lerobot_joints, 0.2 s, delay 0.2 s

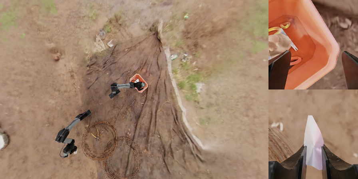R joints -49 128 67 32 -6 8, 375 -712 111, 64 -59 -49, -74 -65 -17, 19. L joints 64 103 80 -20 6 -2, 231 735 263, 42 61 -67, 87 -49 10, 75. Camera 384 466 1497, -16 12 -98, 61 79 0
{"right_j1.pos": -49.3, "right_j2.pos": 127.8, "right_j3.pos": 67.0, "right_j4.pos": 31.5, "right_j5.pos": -5.6, "right_j6.pos": 8.1, "right_grip.pos": 22, "left_j1.pos": 63.6, "left_j2.pos": 102.9, "left_j3.pos": 80.4, "left_j4.pos": -20.0, "left_j5.pos": 6.1, "left_j6.pos": -2.3, "left_grip.pos": 86}

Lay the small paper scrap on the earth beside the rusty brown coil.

{"right_j1.pos": -53.4, "right_j2.pos": 143.7, "right_j3.pos": 72.9, "right_j4.pos": 47.0, "right_j5.pos": 0.2, "right_j6.pos": -0.2, "right_grip.pos": 0, "left_j1.pos": 73.5, "left_j2.pos": 108.1, "left_j3.pos": 84.8, "left_j4.pos": -28.4, "left_j5.pos": 0.8, "left_j6.pos": -10.5, "left_grip.pos": 91}
